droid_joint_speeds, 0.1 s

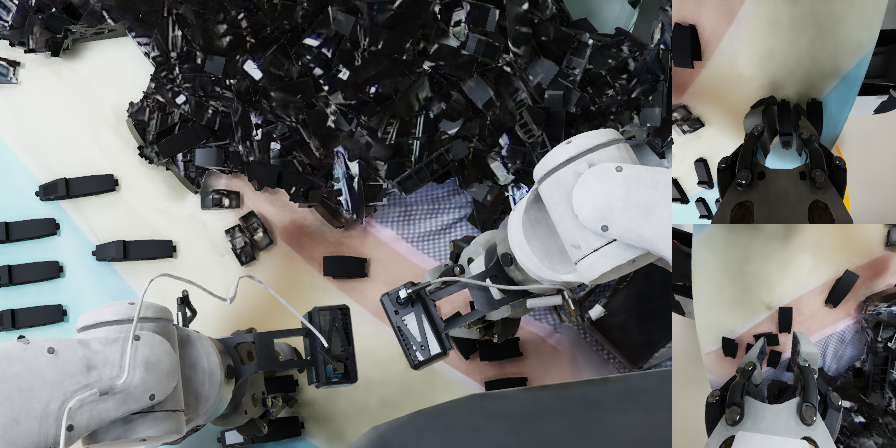R joints -10 -42 -9 -107 -33 -40 46, 315 -84 46, -12 41 -90, 96 27 0, 33. L joints 2 -44 30 -115 33 -11 -33, 272 85 16, 0 -42 -91, -100 1 0, 17. Camera 173 47 990, 25 -4 -97, -15 -99 0

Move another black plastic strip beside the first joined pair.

[0.02, 0.00, -0.02, 0.00, 0.00, 0.01, -0.01, 0.72, 0.02, 0.02, -0.01, -0.02, -0.02, 0.07, -0.02, 0.73]
